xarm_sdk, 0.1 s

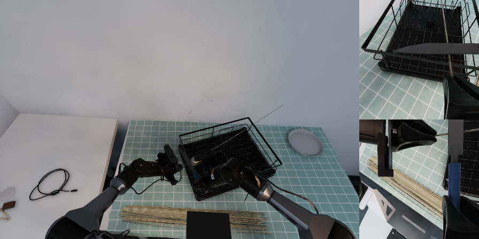R 221 -17 218, 16 34 -93, 49 -84 -22, 15. L 294 73 181, 38 -66 -65, -86 -51 2, 3. Camera -50 53 925, 63 4 -77, 6 -100 0
right.set_servo_cartesian([221.5, -16.7, 217.5, -166.6, -17.8, 26.3])
right.set_gripper_position(126)
left.set_servo_cartesian([293.7, 73.2, 181.3, 178.6, -49.4, -58.1])
left.set_gripper_position(22)

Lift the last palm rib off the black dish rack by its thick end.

right.set_servo_cartesian([221.6, -16.7, 217.7, -166.6, -17.8, 26.3])
right.set_gripper_position(0)
left.set_servo_cartesian([295.2, 72.2, 186.1, 179.0, -50.1, -58.0])
left.set_gripper_position(0)
